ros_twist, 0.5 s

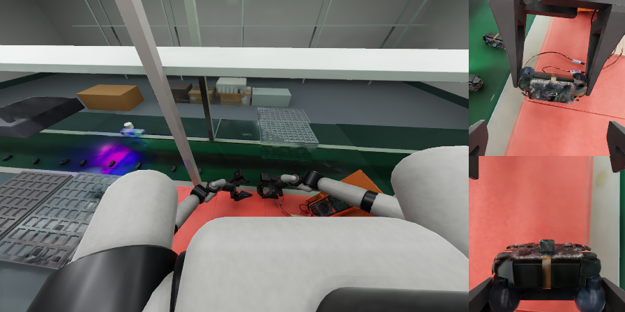R 404 -85 76, 2 65 -76, 100 0 2, 64. L 404 -10 104, 7 -93 -35, -100 -9 4, 73. Base. Camera 62 61 694, 69 0 -72, 0 -100 0

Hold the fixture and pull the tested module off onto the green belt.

right_twist: {linear: {x: 0.007, y: 0.007, z: 0.013}, angular: {x: 0.17, y: 0.01, z: 0.02}}
right_gripper: {position: 0.023}
left_twist: {linear: {x: 0.001, y: -0.031, z: 0.003}, angular: {x: -0.06, y: -0.07, z: -0.14}}
left_gripper: {position: 0.074}
cmd_vel: {linear: {x: 0.000, y: 0.000}, angular: {z: 0.000}}
